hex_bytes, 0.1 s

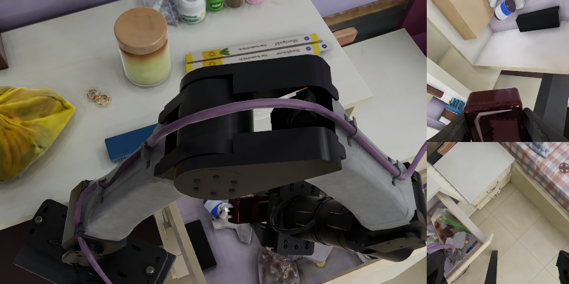R 415 401 255, 19 88 44, 91 1 -41, 90. L 73 689 256, -53 75 39, -12 39 -91, 40. Camera 716, 1 88 47, 100 -1 0

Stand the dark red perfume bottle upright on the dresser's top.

80080080080080080000080380280680B7F78069EA
